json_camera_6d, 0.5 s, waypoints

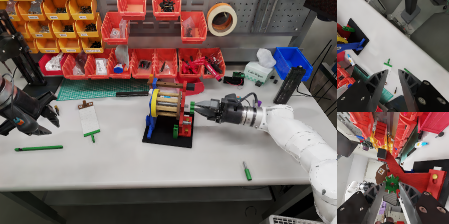R 104 -11 732, -97 -18 18, 7 50 86, 30. L -333 44 572, 17 49 86, -74 63 -22, 22. Camera 672, 0 -67 -74
{"right": {"position": [0.104, -0.011, 0.732], "rotation": [0.246, -0.845, 0.474, 0.067, 0.503, 0.862], "gripper": 0.030}, "left": {"position": [-0.333, 0.044, 0.572], "rotation": [0.647, 0.601, -0.469, -0.744, 0.632, -0.217], "gripper": 0.022}}

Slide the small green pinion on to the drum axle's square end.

{"right": {"position": [0.098, -0.014, 0.732], "rotation": [0.260, -0.836, 0.484, 0.047, 0.511, 0.858], "gripper": 0.000}, "left": {"position": [-0.333, 0.044, 0.572], "rotation": [0.647, 0.601, -0.470, -0.744, 0.632, -0.216], "gripper": 0.023}}
